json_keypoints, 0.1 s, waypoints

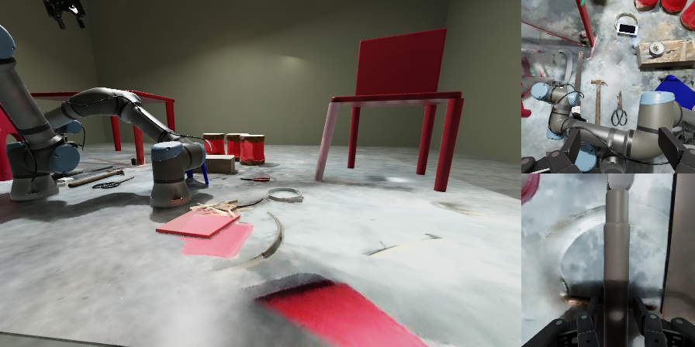R 294 498 30, -1 5 -100, -5 -100 -5, 45. L 172 169 707, 38 -1 -93, 0 -100 0, 88. Camera -838 -757 312, 97 10 -21, 11 -99 1
{"right": {"points": [294.7, 491.4, 150.1, 295.5, 529.8, 31.9, 292.0, 465.2, 28.7]}, "left": {"points": [127.3, 170.1, 818.2, 172.1, 115.6, 707.2, 172.6, 223.2, 706.7]}}

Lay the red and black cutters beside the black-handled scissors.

{"right": {"points": [294.7, 490.9, 150.2, 295.4, 529.3, 31.8, 292.0, 463.5, 28.8]}, "left": {"points": [127.1, 170.2, 817.9, 171.9, 115.6, 707.0, 172.4, 223.2, 706.5]}}
